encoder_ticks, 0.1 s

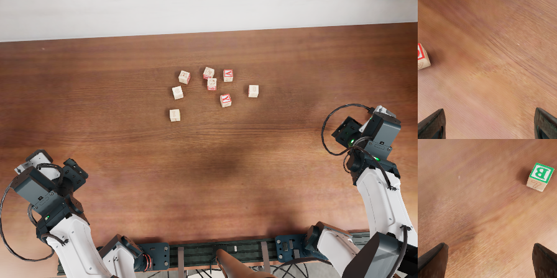R joints -25 70 34 -9 3 15, 301 -392 120, 62 -33 -71, -59 -79 -15, 68. L joints 42 56 26 -14 9 -1, 231 420 124, 63 35 -69, 58 -80 12, 69. Camera 23 31 897, 34 -1 -94, -6 -100 -1
1769,2839,2430,1950,2081,2216,68,2528,2680,2346,1884,2155,2042,69

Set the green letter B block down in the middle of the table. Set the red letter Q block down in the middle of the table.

1734,2984,2589,1867,2132,2277,68,2572,2823,2472,1837,2098,2009,68
